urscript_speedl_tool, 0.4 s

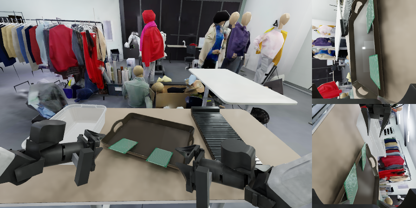R 90 389 356, -86 25 45, -7 -92 39, 51. L -199 382 412, 67 40 62, -20 91 -37, 50. Camera 477, 1 46 89, 100 -3 0

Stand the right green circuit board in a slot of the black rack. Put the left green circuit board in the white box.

speedl(in_tool([0.000, 0.001, 0.000, 0.00, 0.00, 0.00]), a=5) # right
rq_move(81) # right
speedl(in_tool([-0.001, -0.001, 0.000, 0.00, 0.00, 0.00]), a=5) # left
rq_move(83) # left
